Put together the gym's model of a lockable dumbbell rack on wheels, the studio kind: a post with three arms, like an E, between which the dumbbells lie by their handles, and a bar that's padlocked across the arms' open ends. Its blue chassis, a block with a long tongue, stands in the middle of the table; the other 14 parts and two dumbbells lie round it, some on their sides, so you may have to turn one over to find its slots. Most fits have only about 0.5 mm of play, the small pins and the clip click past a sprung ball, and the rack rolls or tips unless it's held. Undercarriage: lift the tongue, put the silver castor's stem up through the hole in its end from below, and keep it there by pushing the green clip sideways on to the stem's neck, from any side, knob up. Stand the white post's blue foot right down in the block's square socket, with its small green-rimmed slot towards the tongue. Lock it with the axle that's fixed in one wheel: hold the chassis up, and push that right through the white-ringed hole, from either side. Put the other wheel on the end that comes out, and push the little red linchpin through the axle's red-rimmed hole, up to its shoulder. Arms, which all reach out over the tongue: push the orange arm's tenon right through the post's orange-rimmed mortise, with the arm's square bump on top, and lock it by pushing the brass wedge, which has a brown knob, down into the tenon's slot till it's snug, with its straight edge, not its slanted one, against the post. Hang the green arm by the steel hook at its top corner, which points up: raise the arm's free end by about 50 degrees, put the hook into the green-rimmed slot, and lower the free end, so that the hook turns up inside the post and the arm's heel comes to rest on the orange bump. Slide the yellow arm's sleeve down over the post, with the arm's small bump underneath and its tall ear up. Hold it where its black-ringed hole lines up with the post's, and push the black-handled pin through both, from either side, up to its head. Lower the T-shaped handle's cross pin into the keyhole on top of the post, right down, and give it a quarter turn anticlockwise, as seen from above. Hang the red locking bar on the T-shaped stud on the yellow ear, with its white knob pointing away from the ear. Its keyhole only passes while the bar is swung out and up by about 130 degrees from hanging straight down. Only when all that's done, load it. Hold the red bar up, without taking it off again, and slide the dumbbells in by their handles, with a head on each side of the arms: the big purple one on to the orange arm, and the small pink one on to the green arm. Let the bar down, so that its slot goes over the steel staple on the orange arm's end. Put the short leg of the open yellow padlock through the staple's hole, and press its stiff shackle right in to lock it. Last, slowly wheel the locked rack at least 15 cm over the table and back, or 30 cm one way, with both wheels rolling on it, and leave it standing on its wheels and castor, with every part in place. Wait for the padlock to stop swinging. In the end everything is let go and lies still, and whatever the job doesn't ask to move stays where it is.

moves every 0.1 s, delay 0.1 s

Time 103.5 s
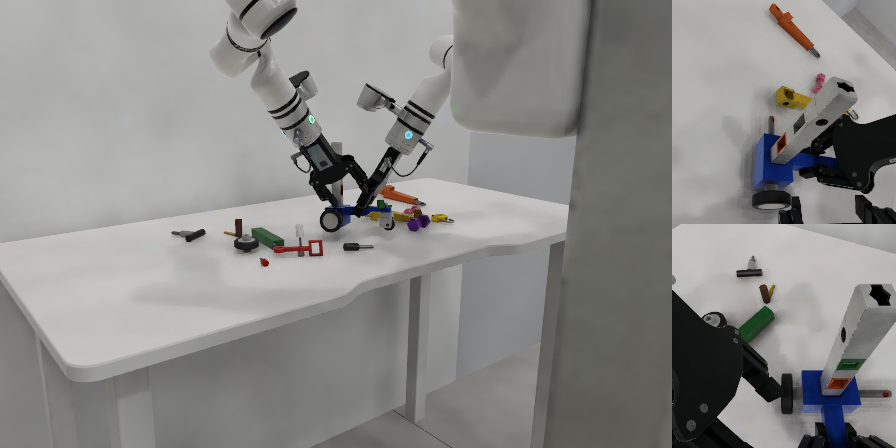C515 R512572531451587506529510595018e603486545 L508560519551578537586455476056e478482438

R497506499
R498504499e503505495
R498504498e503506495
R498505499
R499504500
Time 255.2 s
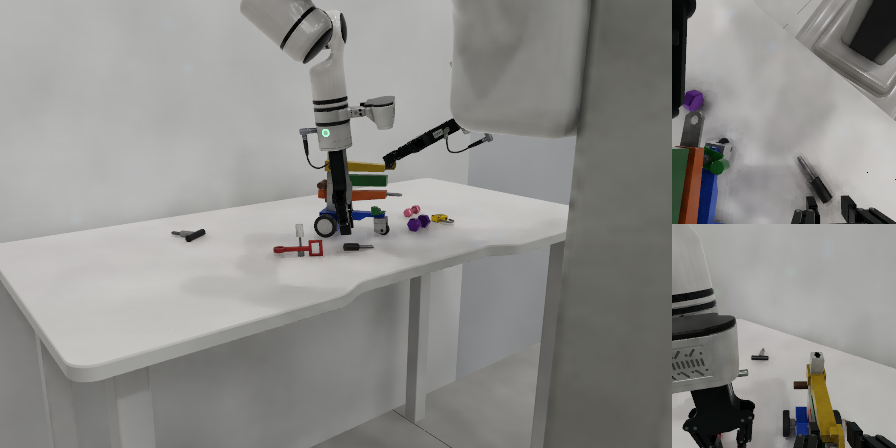C515 R526545531416549522526501596030e647496494 L507572503513599506490508401027e489490445

L501500500498482498500e498499499
L499500500498483499500
L498500501498482499500
L500500500498482498500
L500500500498482498500
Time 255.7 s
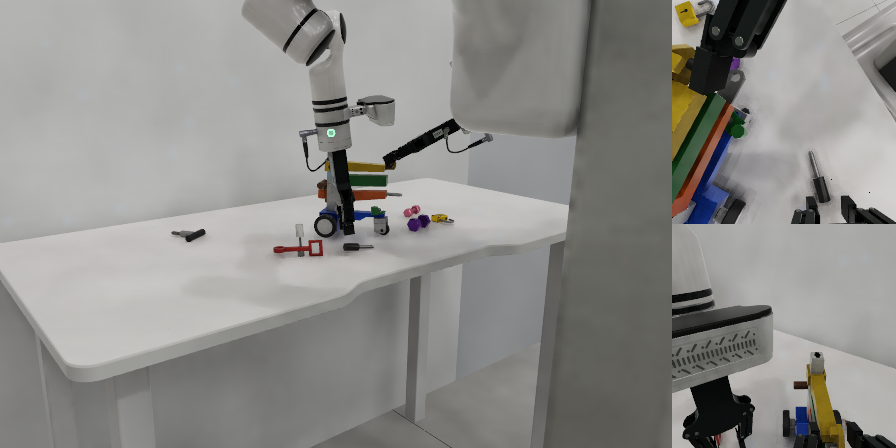C515 R526545531416549522526501596030e647496494 L507572503513599507524503403027e489490444

L501500499498486498500
L501500499499490499500e497498499
L500501499499495499500e495497500
hold
L499499502
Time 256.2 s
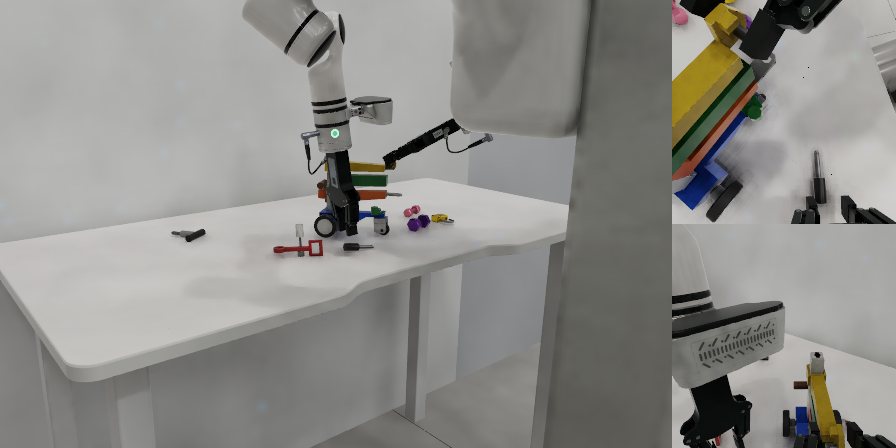C515 R526545531416549522526501596030e647497494 L507572502514599506542500409027e490491444

hold
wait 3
R495504502500500501500 L501507500500498501500
R490507503501500502500 L501513499
R489508503 L503516497500498500500
R493504501500500502500 L502510498
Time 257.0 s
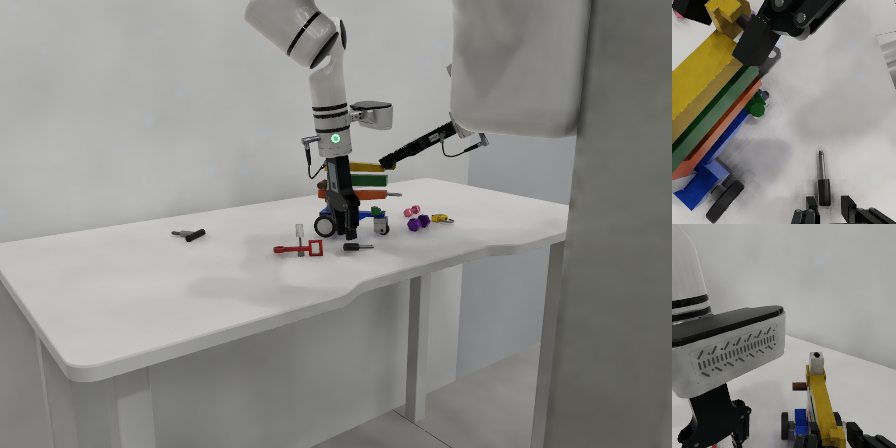C515 R523547532415548523527501596030e645498495 L507576503513599507544501410027e490491444

R494503501 L502508498
R494504500 L502508499e496497502
R493504501 L502509499e495496502
R493504502 L499507501
R494503502 L500506500
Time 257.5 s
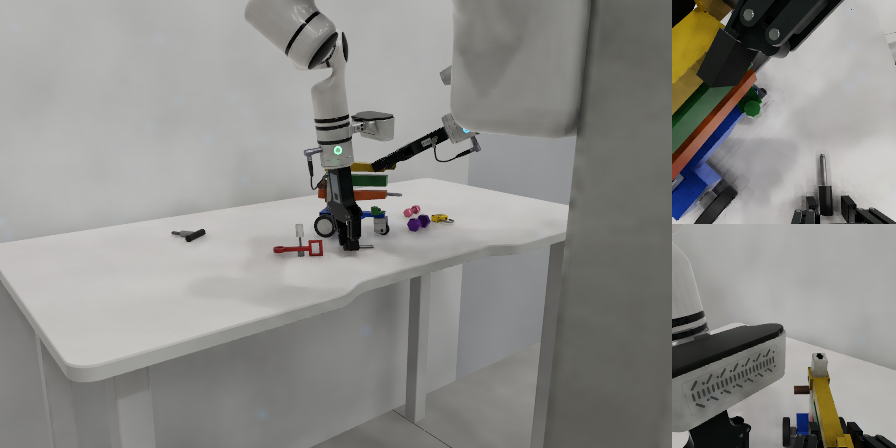C515 R520549532415547523527502596030e642499496 L507579503513599508545501411027e490491444

R495502501 L502505500
R496503501 L502506500
R497502501 L501504499
L501502499e497497501
R500501501501499499470 L501501499500500500472e497497501
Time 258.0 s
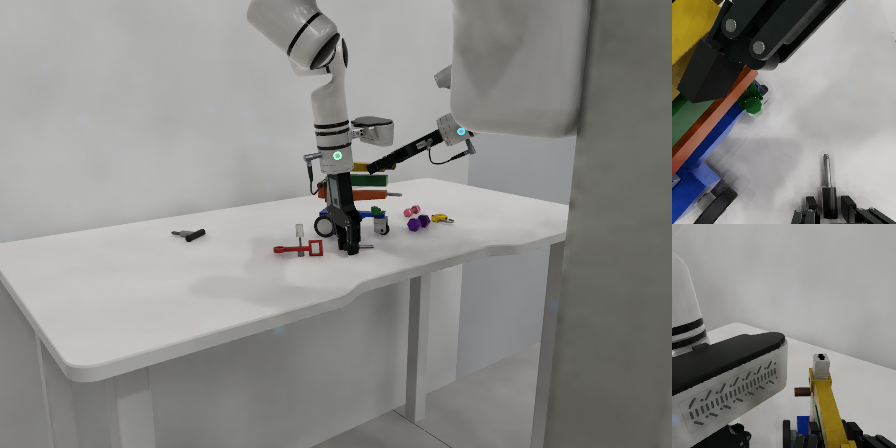C515 R519549533415547523527502596030e641500497 L508581503513599508544501410027e491491444

R500501500501499499470 L501501499500500500473
R500500500500500500482 L500500500500500500485
R500500500500500500483 L500500499499500500488
R500500500500500500483 L500500499499499500488
R500500500500500500483 L501500500500500500488
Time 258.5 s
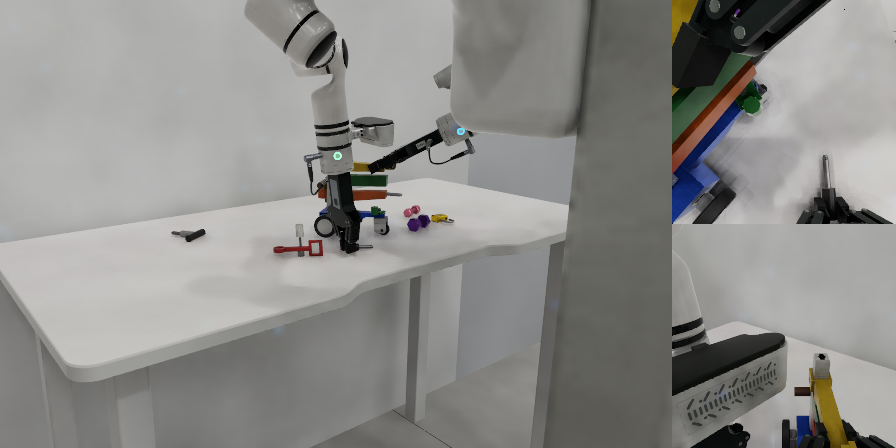C515 R519549533415547523526501596018e640500497 L508581503513599507545500411012e490491444

hold
hold
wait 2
R499499500 L500496500
R499498499500500498490 L500492500
R499497499 L499490500
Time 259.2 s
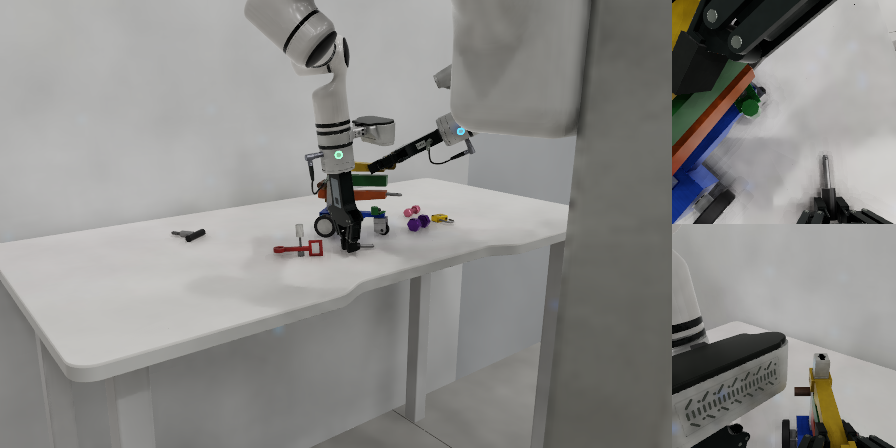C515 R518549533415548523526501597018e640500497 L508580502513599507544500410013e490490444

R499497500 L499490501
R499498501501500499490 L499491501
R499498501 L499491501
R499498500 L498491501e492493501
R499498500 L499491501e492493502
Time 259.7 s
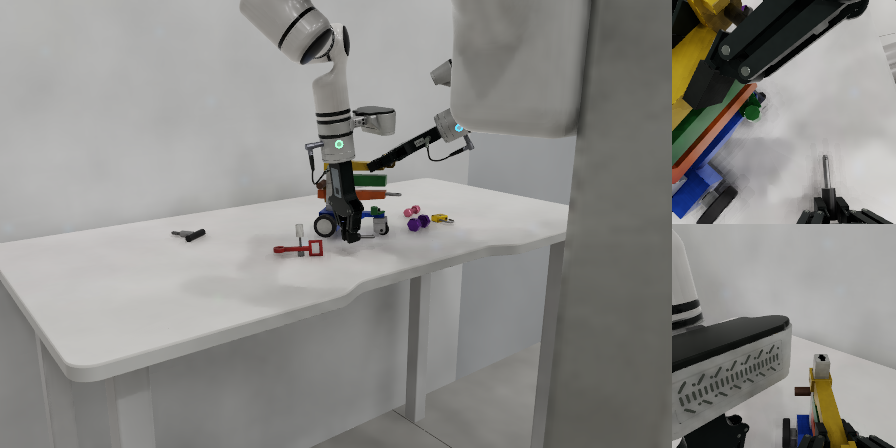C515 R518549533416549523526500597018e639501495 L508576502514599507545500411013e488489444

R499498500 L498493501
L499496500
L499498500
hold
hold
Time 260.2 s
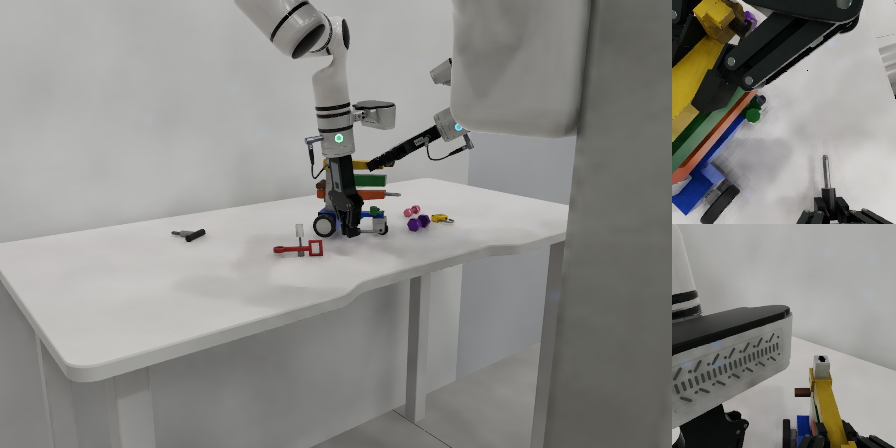C515 R518548533416549523526500597018e639501495 L508574502513599507544501410013e486488444

hold
L497495504500496500490
L495492506501491500490
L492486510502486500490
L490483511502483500490
L488481512502482500490
L489481513502482500490
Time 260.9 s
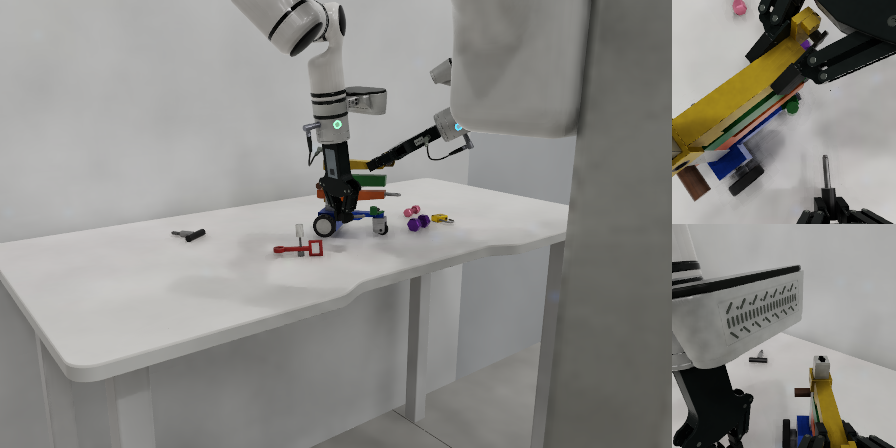C515 R518548533416549523526500597018e639501495 L505568507512599512564502423013e486487444

L488481513502482499490
L489481513502482499490
L489481513503481499490
L490480513503482498490
L489481512503482498490
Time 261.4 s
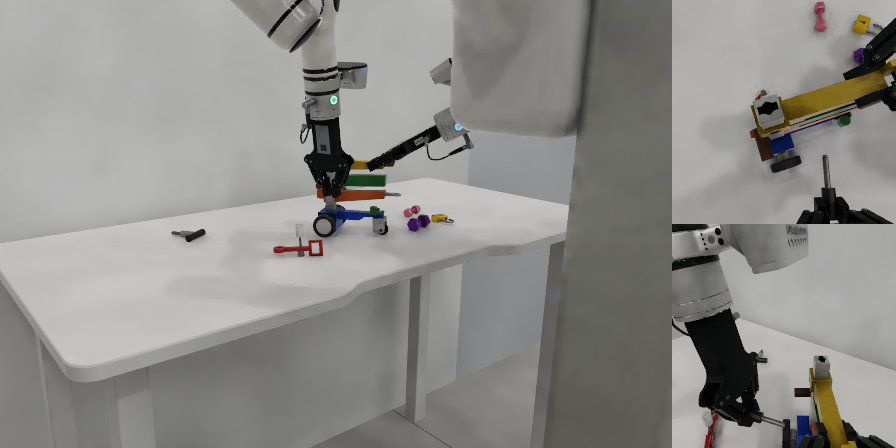C515 R518548533416549523526500597018e639501495 L499558514509598520587502450013e485486445

L489481513503482498490
L491485510502487498490
L493488508502491499490
L497494504501495500490
L499498502
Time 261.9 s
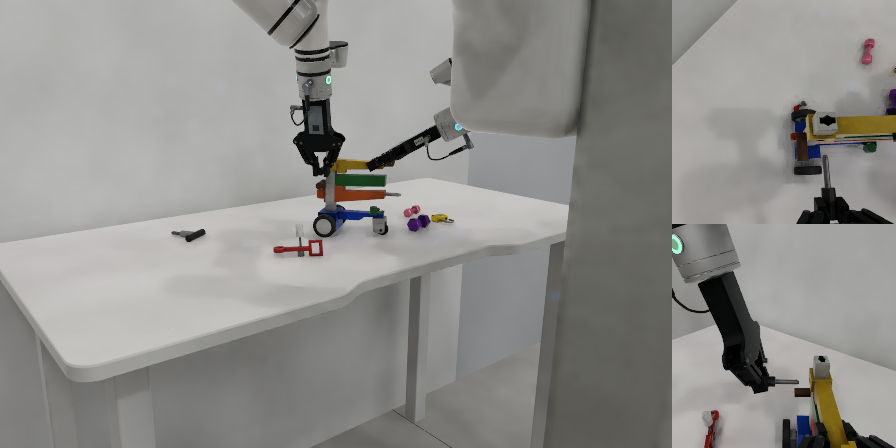C515 R518548533416549523526500597018e639501495 L495550519506596526596501474013e484485447

hold
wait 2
L501501503
L501502506502500500490
L501501505
L501501503
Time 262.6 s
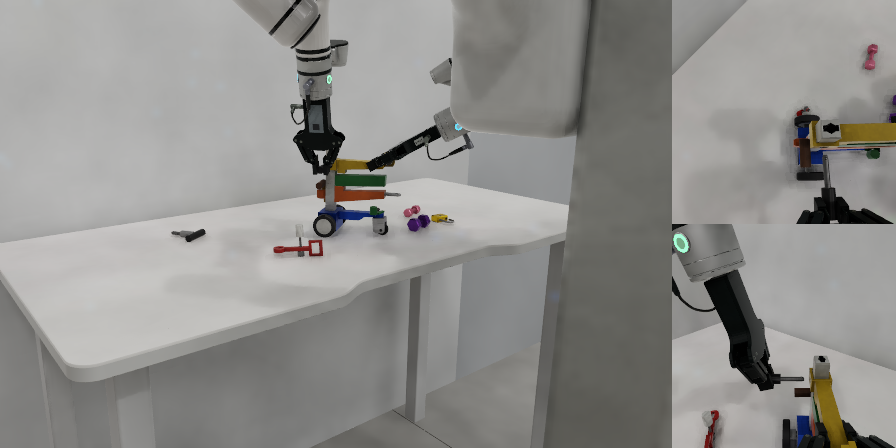C515 R518548533416549523526500597018e639501495 L495550520506596527597502474013e485485447

L501501504
L501500503
hold
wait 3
R500499500
hold
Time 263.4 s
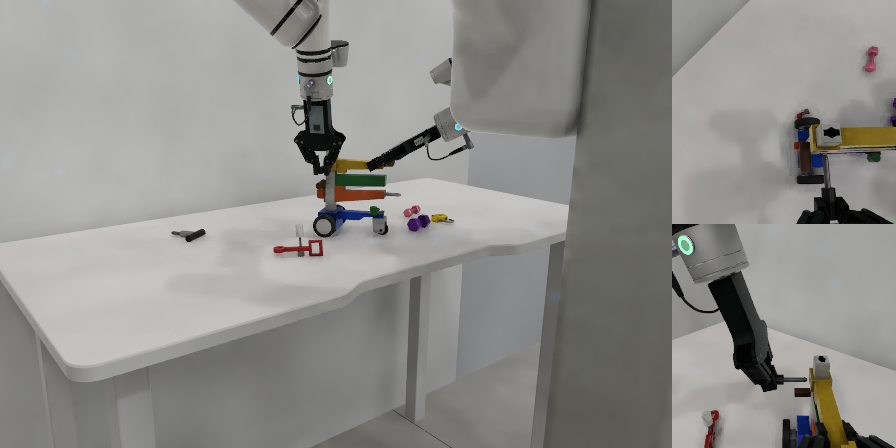C515 R518548533416549523526500597018e639501495 L495550521506596528597502474013e485485448

hold
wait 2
L500500502
L501500503
L501500505
L501500505
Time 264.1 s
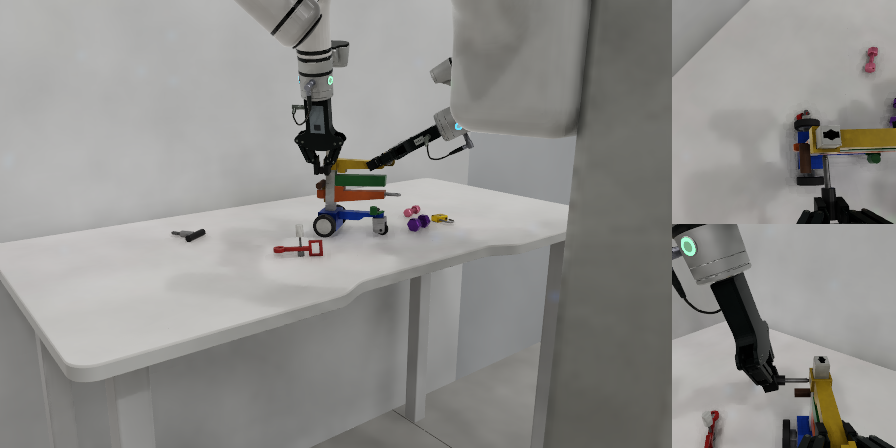C515 R518548533416549523526500597018e639501495 L496550522506596527597502474013e485485449

L501499505
L501499505
L501500503
L501500502
L500500501
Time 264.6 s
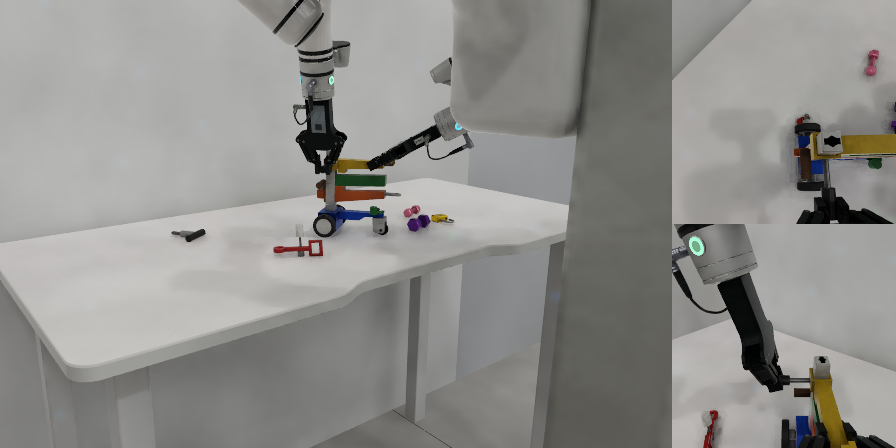C515 R518548533416549523526500596018e639501495 L496550524506596527597502474013e486484450

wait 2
L501500504
L502500507
L502499508
L503499510
L502499506
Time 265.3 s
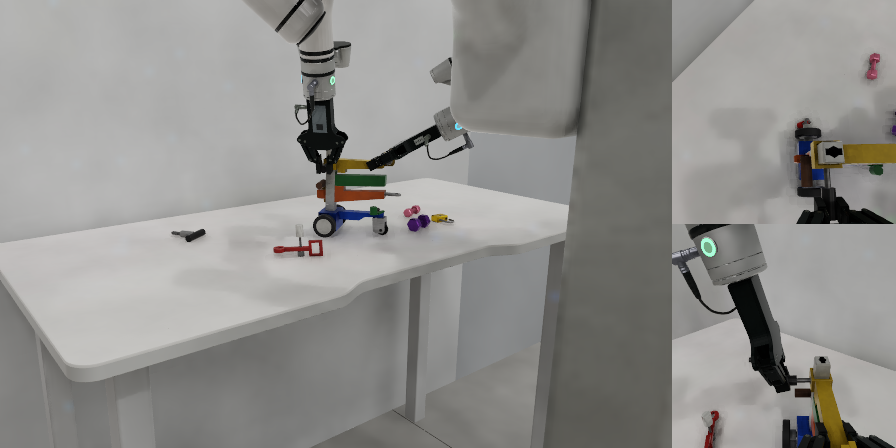C515 R518548533416549523526500597018e639501495 L497550526506596527597501474013e486483452

L502499506
L502499507
L502499507
L501499504
Le496496501
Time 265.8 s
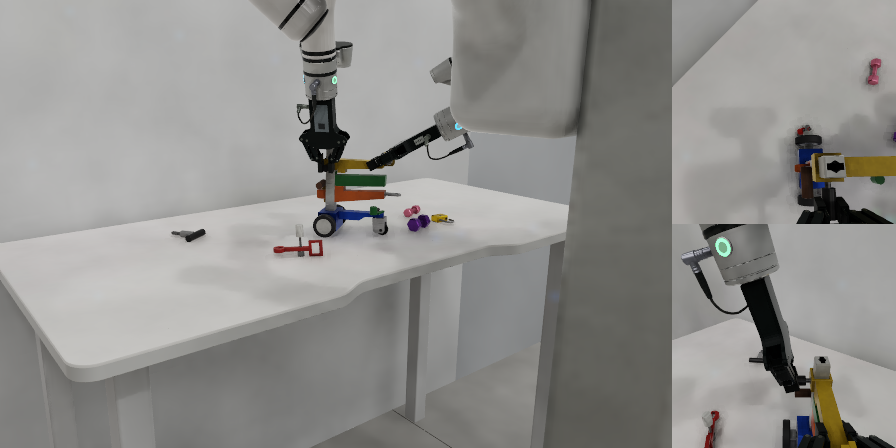C515 R518548533416549523526500597018e639501495 L497550528506596527597502474013e487483454

Le496496500
hold
hold
hold
L501500502
L501500504
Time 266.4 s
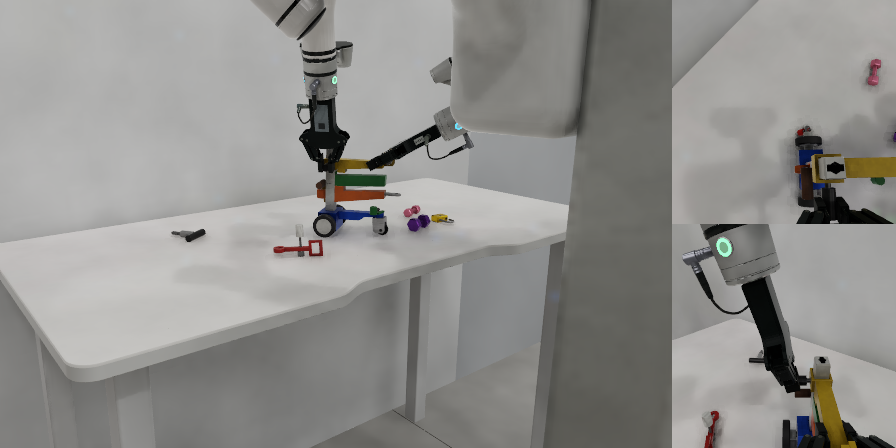C515 R518548533416549523526500596018e639501495 L497550529506596527597502474013e486482455

L501500506
L502500506
L501500504
L501500502
hold
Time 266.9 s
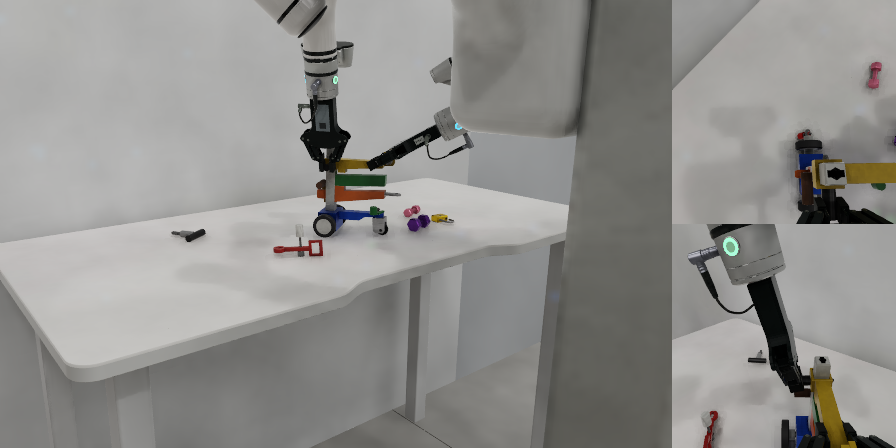C515 R518548533416549523526500596018e639501495 L498550530506596527597502474013e487481456

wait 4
L500500501500500500514
L500500501500500500514
L500500501500500500512
R500500502 L499501497
R500500502 L499501497
R501500502 L499501498
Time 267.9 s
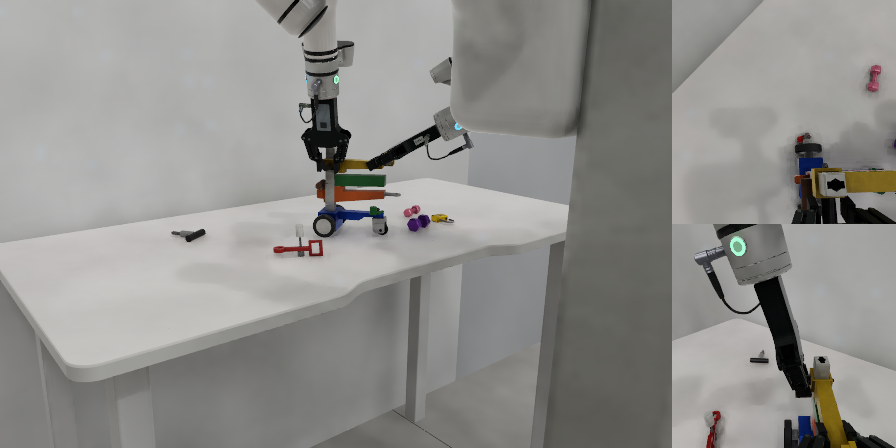C515 R518548532416549523526500597018e639501495 L498550531506596528597502474026e487481456

R501500502
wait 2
L499498499
L499496498
L499489498
L499484496
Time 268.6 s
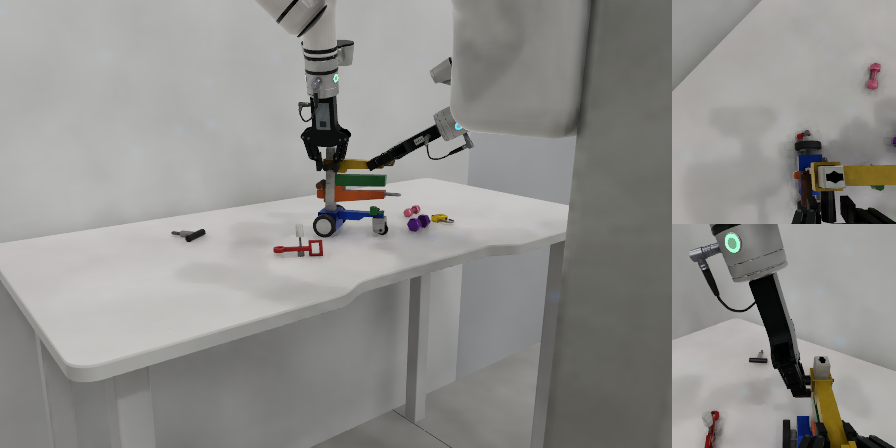C515 R518548533416549523526500597018e639501495 L498548530506596527597501474026e486480456

L493481495500498501536
L489481494500495502536
L479487495501490503524
L471494496502486504506
L465498495502483505500
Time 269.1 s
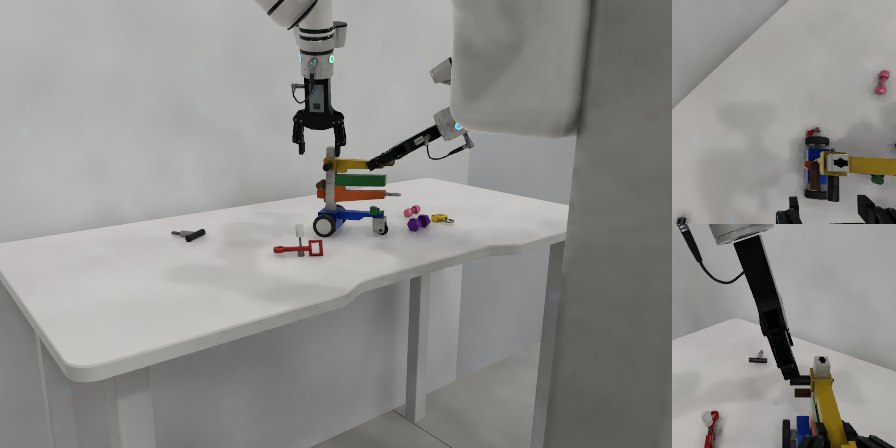C515 R518548533416549523526500597018e639501495 L492541528500596528599504485061e484479455

L466498495503483505500
L466498495503483505500
L466499494503482504500
L467500495505482504500
L468503495505483504500
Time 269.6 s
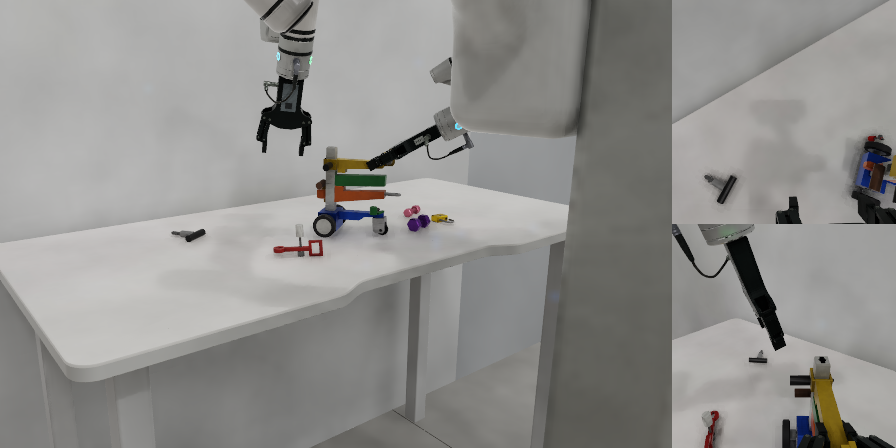C515 R518548533416549523526500597018e639501495 L475540525483594531598512518061e483481450

L472512495505484504500
L476519496505484504500
L479525496506484504500
L480526497507484504500
L481527496507484503500
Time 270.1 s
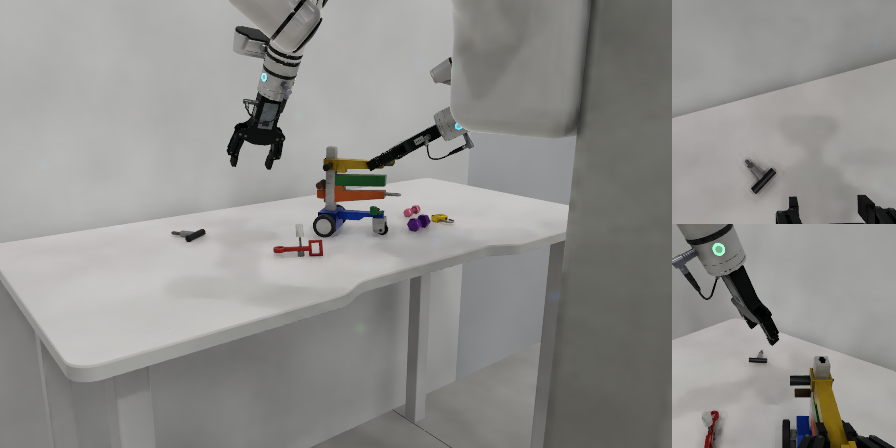C515 R518548533416549523526500597018e639501495 L461548523466588533586515548061e486487445

L481526496507484503500
L481526496508485504500
L481526496508486504500
L481526496509486503500
L483523497508487503500e507505498
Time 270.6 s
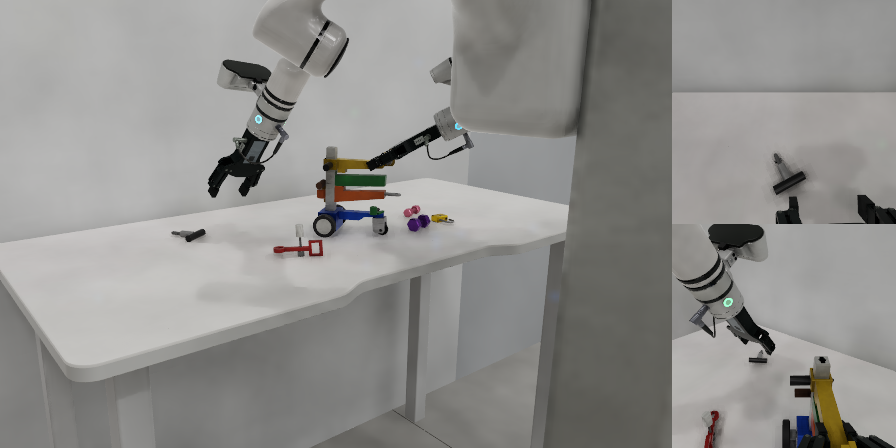C515 R518548533416549523526500597018e639501495 L449562521450579534565510575061e494495441

L491516498505492502500e499500500
L490510500504495503500
L488509501505494503500
L492511499505495502500
L494509500504496501500
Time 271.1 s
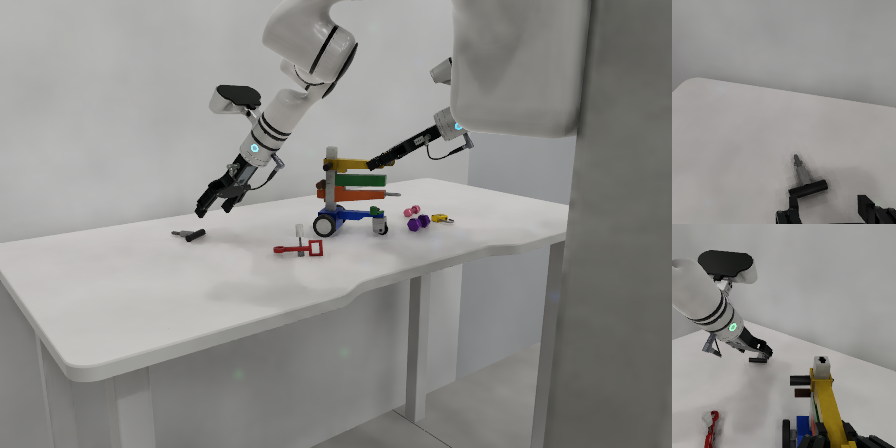C515 R518548533416549523526500597018e639501495 L444568521443575534555505583061e496496441

L495508499502496501500e495496503
L496506501503497501500e493495504
L494503502503498502500
L493504499502497501500
L496505501502498501500
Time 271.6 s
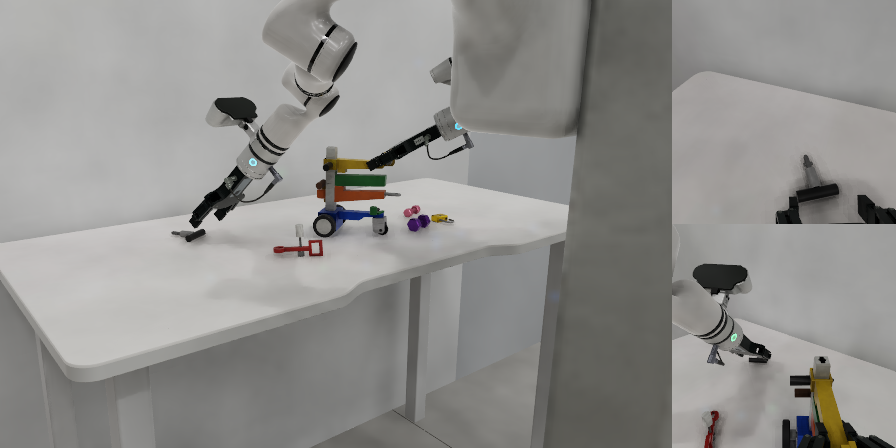C515 R518548533416549523526500597018e639501495 L441572519439572533548501588061e496496442

L498502502
Le495496503
Le495496502
L498498501
L499499501
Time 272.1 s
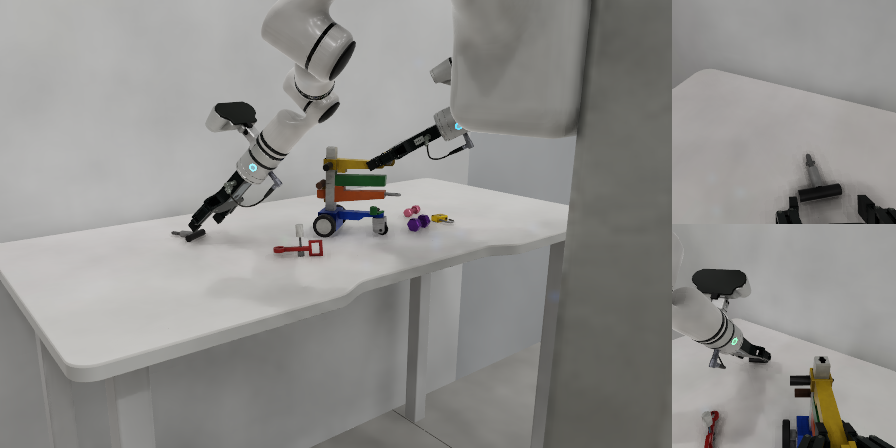C515 R518548533416549523526500597018e639501495 L440573520438571533547500588061e496495443

hold
hold
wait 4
L495506503500499499500
L491510505
L492508507
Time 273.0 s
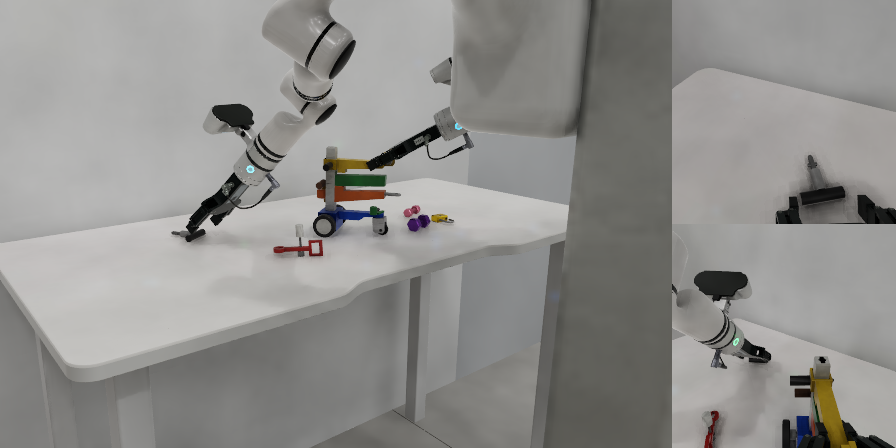C515 R518548533416549523526500597018e639501495 L438575520438571532546500589061e496494445

L497505506
L497504504
L496505503e497493510
L495504503e497492511
L494502504
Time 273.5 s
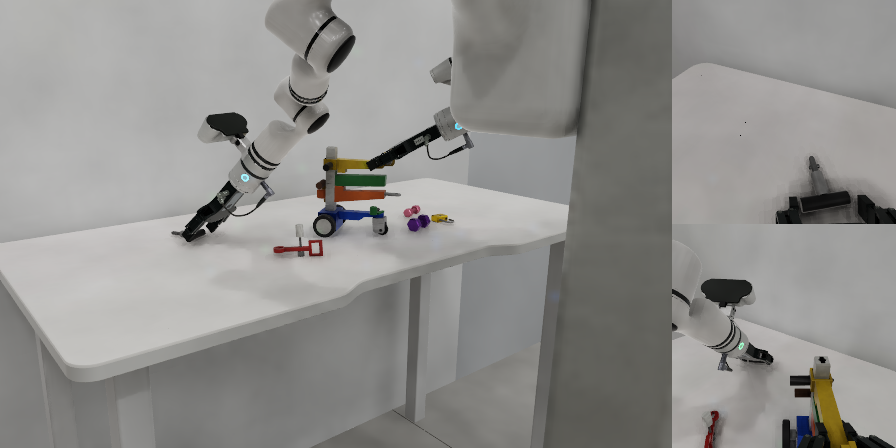C515 R518548533416549523526500597018e639501495 L436578522438572533547500589061e496492450

L495502503
L498504503
L498504503
L499502502
hold
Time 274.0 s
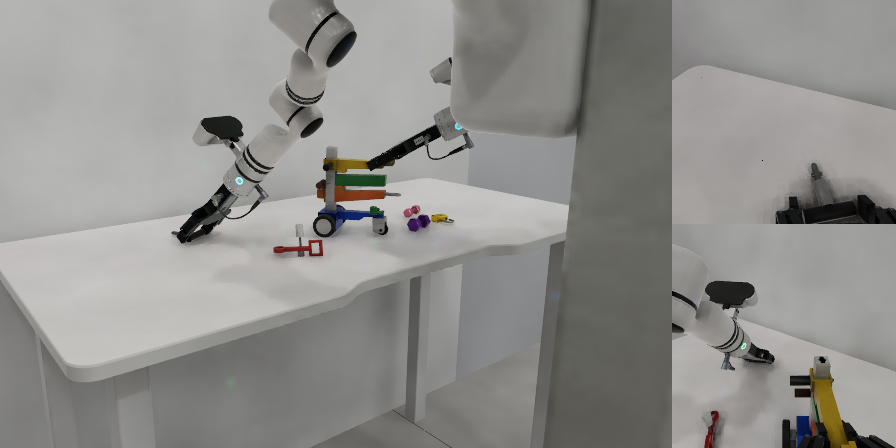C515 R518548533416549523526500597018e639501495 L434580523438571533547500588061e496491453

L502501500500499499460
L502501500500499499460
L502501501500500499460
L501501500500500499460
L501501500500500499460
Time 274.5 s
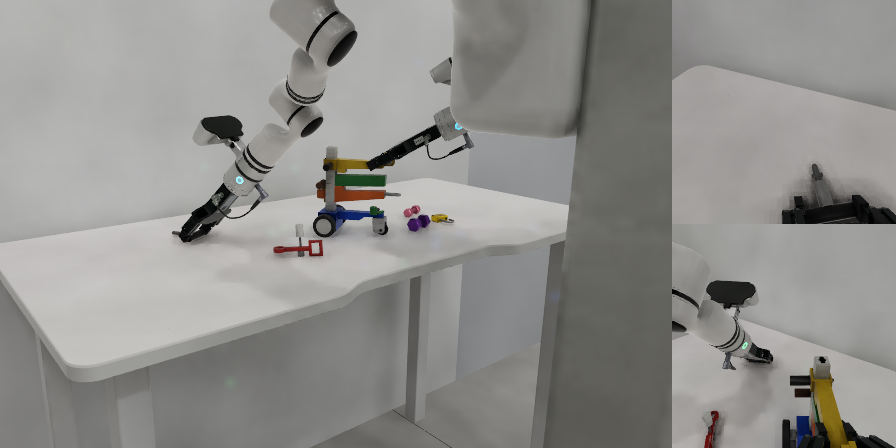C515 R518548533416549523526500597018e639501495 L434579523438571532547500589050e497490454

hold
hold
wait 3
L501498500
L501496500
L499488496
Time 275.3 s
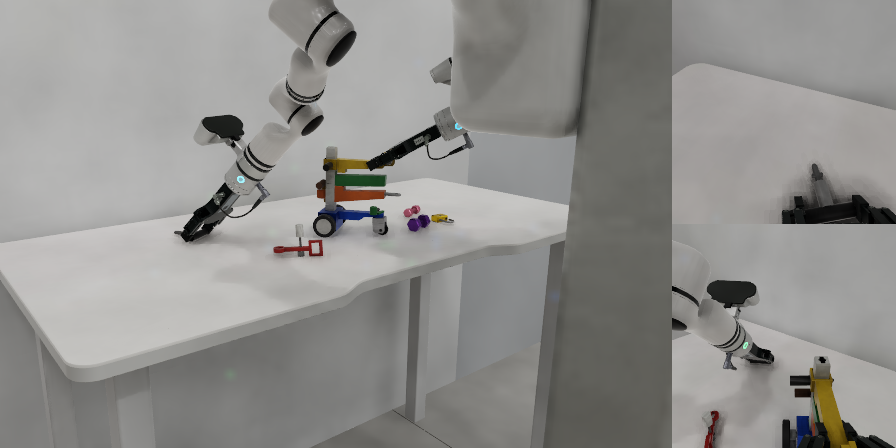C515 R518548533416549523526500597018e639501495 L435579524439572533547499588050e496491452

L497480494
L505484483500503502490
L513490472499507502490
L506499474498503501490e489503469
L505501474499503501490
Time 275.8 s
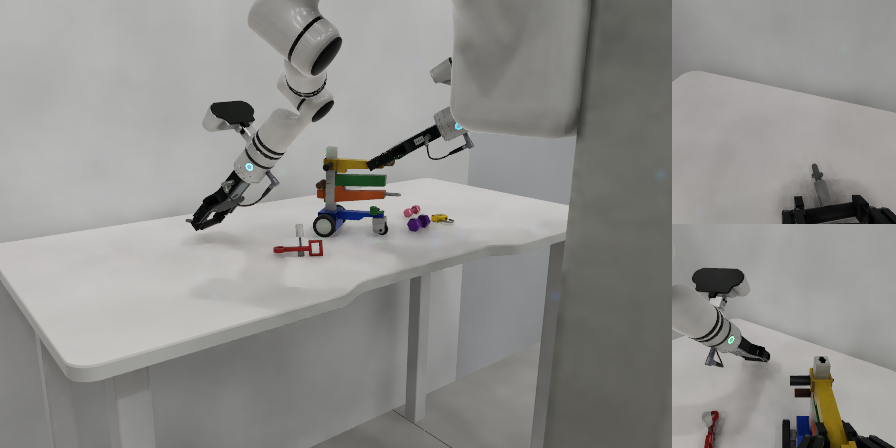C515 R518548533416549523526500597018e639501495 L441573519441572537553499585050e491493439

L515499475500507501490
L515502469499507501490
L513503467499507502490
L516502469499508503490
L516503470499507502490
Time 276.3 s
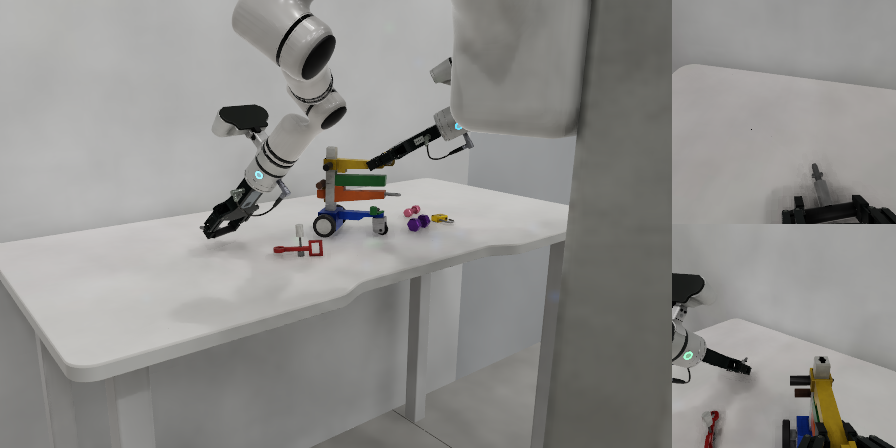C515 R518548533416549523526500597018e639501495 L451574508446571545563499577050e490494422

L516502471500507502490e512501461
L517502469500508502490e516500459
L518503469499507502490
L515502472499506502490
L513501476500506502490
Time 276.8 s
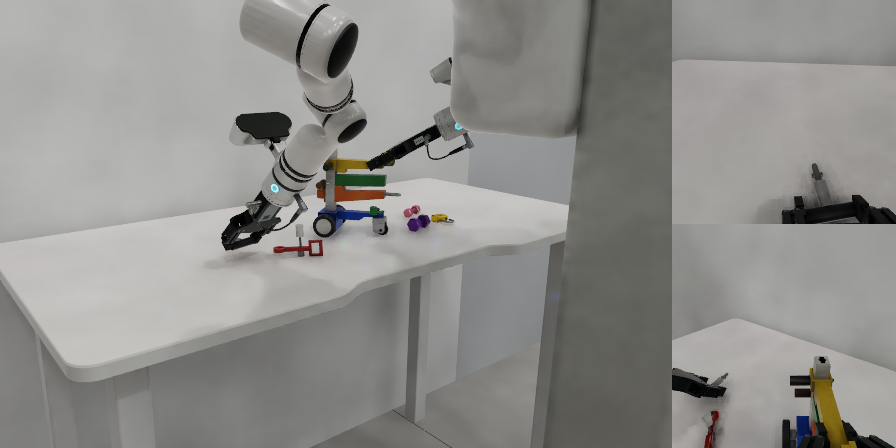C515 R518548533416549523526500597018e639501495 L462575495452570553574500568050e495494404

L510502479500505502490
L508502482499504502490
L506500486499503501490
L502499492e508499490
L501500493500501502490e509500491
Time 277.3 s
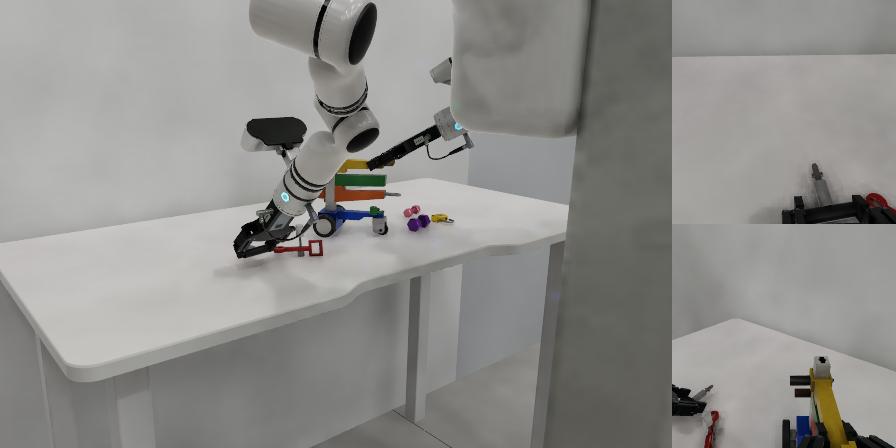C515 R518548533416549523526500597018e639501495 L468576487455569557579501561050e500492394

L503500493501501501490
L503501492499503501490
L501500492
L502500493500502502490e508499492
L503500493e510499491
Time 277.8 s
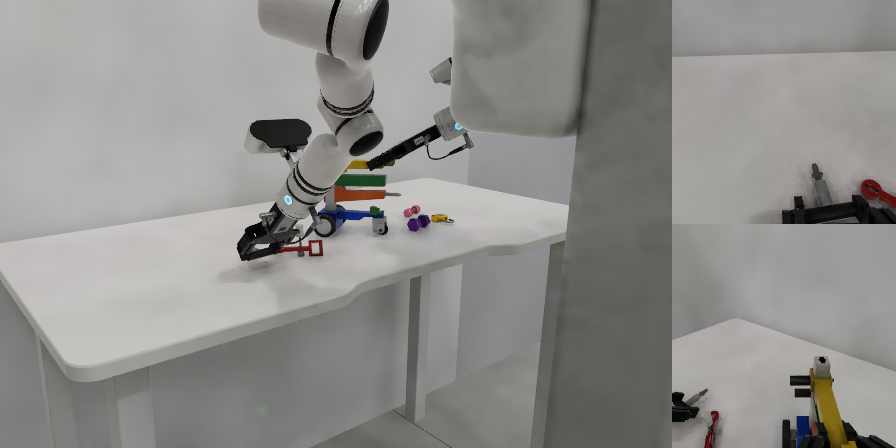C515 R518548533416549523526500597018e639501495 L470576484457569558581501559050e502491391

L500500494
L498499497
L497498499
L497499499
L497499499
L497499499
L497499499
L498500499
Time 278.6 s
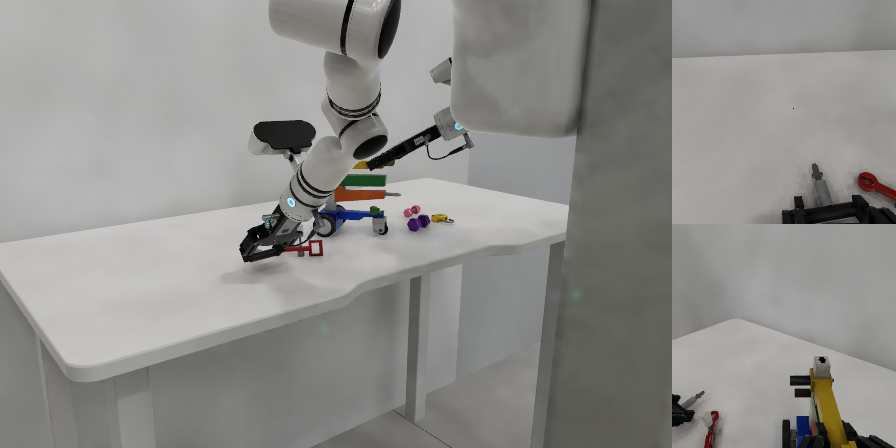C515 R518548533416549523526500597018e639501495 L471576483456568559581501559050e504491390

hold
hold
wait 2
L500503500498501499490
L499506500497501497490
L498506501497501497490
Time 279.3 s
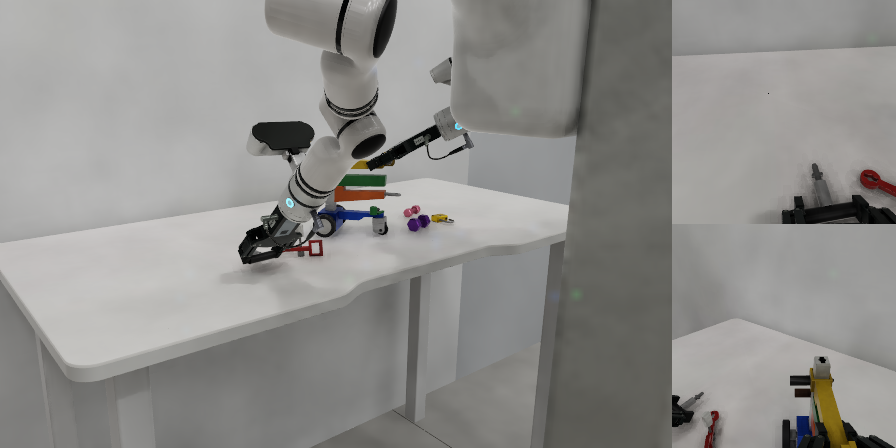C515 R518548533416549523526500597018e639501495 L471577482457570558581501558050e503491390

L499505502497501498490
L500504501
L499503501
L500503500
hold
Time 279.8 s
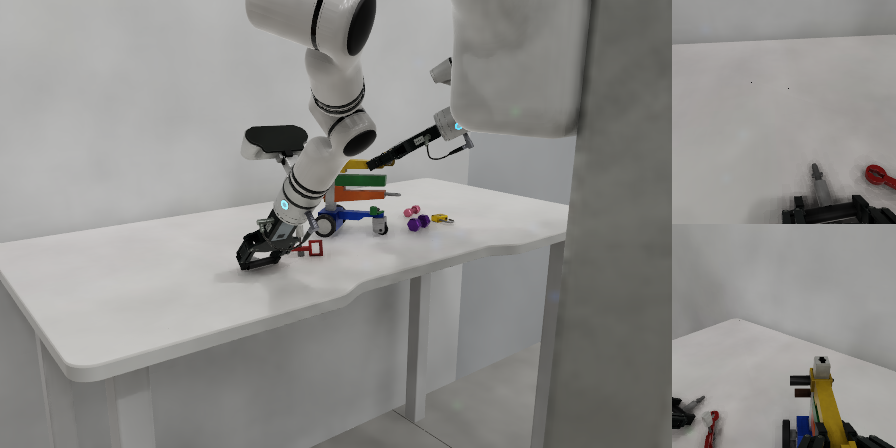C515 R518548533416549523526500597018e639501495 L470580482459573556582501558050e499490392

hold
hold
L501500501500500500514
L501500501500500500512
L500500500500500500510
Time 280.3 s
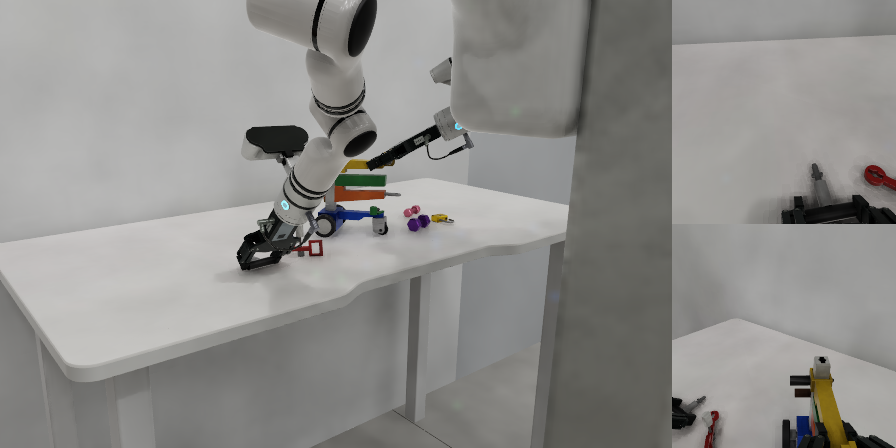C515 R518548533416549523526500597018e639501495 L470580483459572556582501558059e499490392

hold
hold
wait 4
L502496497
L505491493
L509486487
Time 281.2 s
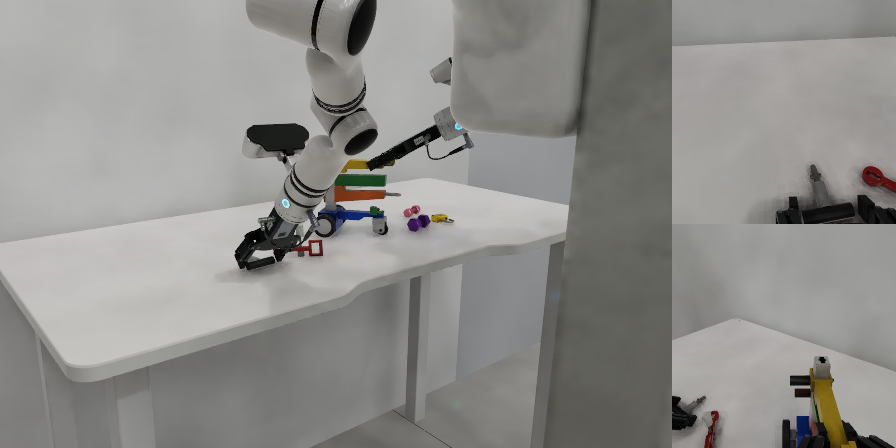C515 R518548533416549523526500597018e639501495 L471578482460572556582501558061e499490391

L510482482
L506489487
L501498494
hold
hold
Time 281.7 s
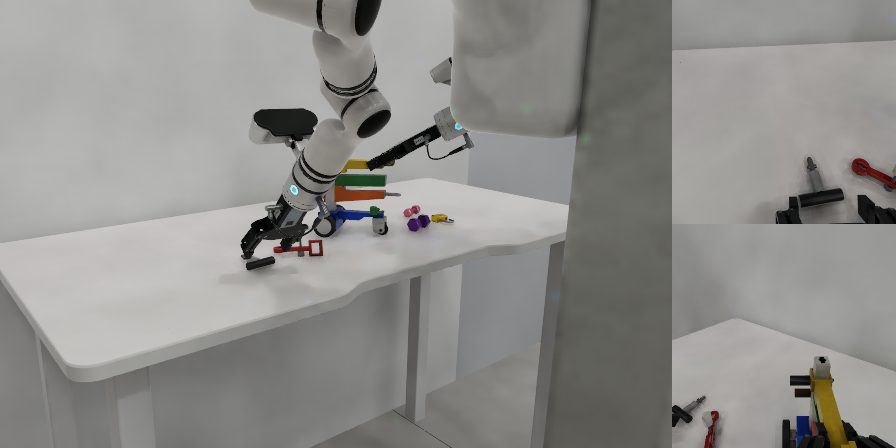C515 R518548533416549523526500597018e639501495 L474573478459572556582501558061e500487386

hold
R500500500500500501514 L502500500501496500500
R500500500500500501514 L503500499501492500500
R500501499500500500512 L504500500502490500500
L503499500503490500500
R502499499 L502500500502494499500
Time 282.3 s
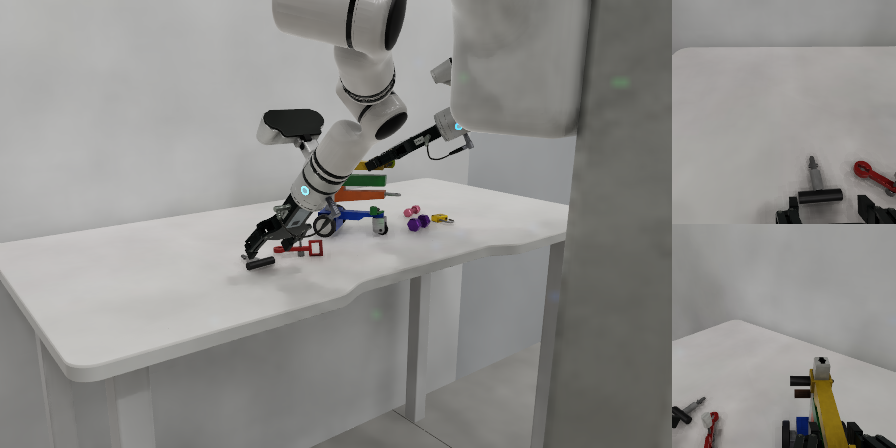C515 R518548533416549523526500596030e640500495 L475573478453571552574500567061e506490387

R505498499
R509495498
R511494497
R510495497
R509497497
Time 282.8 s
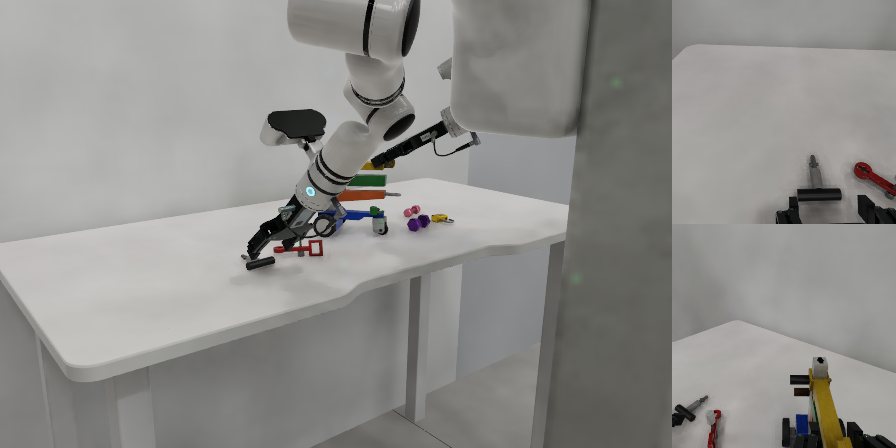C515 R521546532416549523526500596030e642499494 L475573478452571552573499568061e508491387

R505498498
R504497499
R505496499
R507497498
R507497498
